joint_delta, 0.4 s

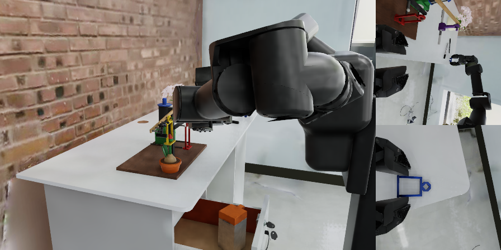R joints 53 -97 -40 -67 -169 -2 -74, 349 -760 15, -10 -38 -92, -97 26 0, 43. L joints 29 106 22 -140 85 4 -28, 300 30 173, 5 -94 -35, -99 -9 12, 23. Camera 55 958 423, 34 -90 -27, -94 -35 0

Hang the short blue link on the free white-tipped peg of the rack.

R500500500500500500500457 L483510470513466485451501
